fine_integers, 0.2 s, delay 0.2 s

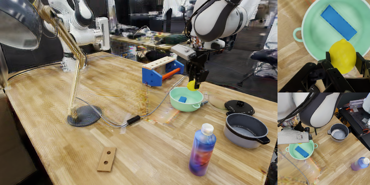R 571 5 104, -1 -1 -100, 92 -40 0, 45. Camera 217 588 428, 70 -52 -49, -61 -79 -2
57053,513,10417,26258,17215,-145,4549

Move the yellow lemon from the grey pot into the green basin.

57830,417,8369,26238,17285,-138,633
